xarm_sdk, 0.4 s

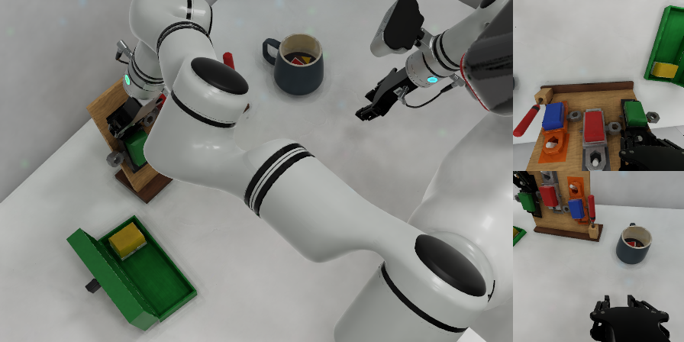R 285 -176 96, 43 14 -89, 24 -97 -3, 35. L 524 136 154, 42 7 -91, 2 100 9, 32. Camera -31 463 1079, 33 -37 -87, -75 -66 0
right.set_servo_cartesian([285.2, -176.3, 96.3, -177.9, -27.0, 13.0])
right.set_gripper_position(483)
left.set_servo_cartesian([524.0, 136.1, 154.2, 174.6, 24.3, 176.4])
left.set_gripper_position(436)

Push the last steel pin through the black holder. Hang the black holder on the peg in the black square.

right.set_servo_cartesian([285.1, -176.1, 96.4, -177.9, -27.0, 13.0])
right.set_gripper_position(501)
left.set_servo_cartesian([524.2, 134.2, 149.6, 174.9, 24.1, 176.4])
left.set_gripper_position(611)
